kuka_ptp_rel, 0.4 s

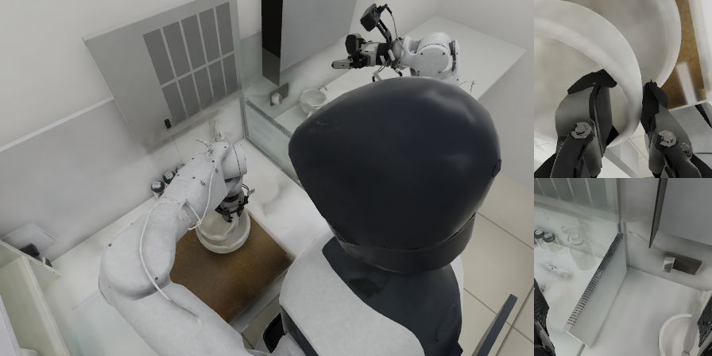R joints -58 -23 121 -101 -1 -13 74, 454 -451 486, 90 37 -24, 38 -93 -1, 120. L joints -27 -78 21 -84 -35 39 -69, 405 13 163, -1 1 -100, -42 -91 0, 18. Camera 19 226 951, 43 -39 -81, -68 -74 0

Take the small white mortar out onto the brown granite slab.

L: PTP_REL {A1 -3.39, A2 1.65, A3 -0.48, A4 -0.47, A5 0.24, A6 -1.09, A7 -1.94}
L: GRIP(0.0)
